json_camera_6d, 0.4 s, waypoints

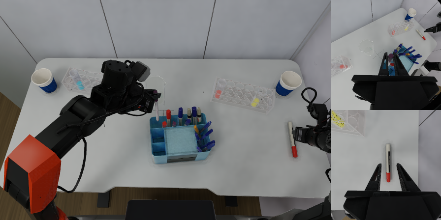R 473 84 836, 5 -5 100, 100 9 -4, 38. L -30 -46 714, 64 -23 73, 72 51 -47, 13. Camera 853, -1 -45 -89
{"right": {"position": [0.473, 0.084, 0.836], "rotation": [0.085, -0.995, -0.056, 0.995, 0.088, -0.041], "gripper": 0.038}, "left": {"position": [-0.030, -0.046, 0.714], "rotation": [0.264, -0.827, -0.497, 0.719, 0.512, -0.470], "gripper": 0.013}}

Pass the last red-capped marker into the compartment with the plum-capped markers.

{"right": {"position": [0.474, 0.095, 0.878], "rotation": [0.086, -0.995, -0.053, 0.995, 0.088, -0.044], "gripper": 0.038}, "left": {"position": [-0.029, -0.021, 0.760], "rotation": [0.271, -0.825, -0.495, 0.721, 0.515, -0.464], "gripper": 0.000}}
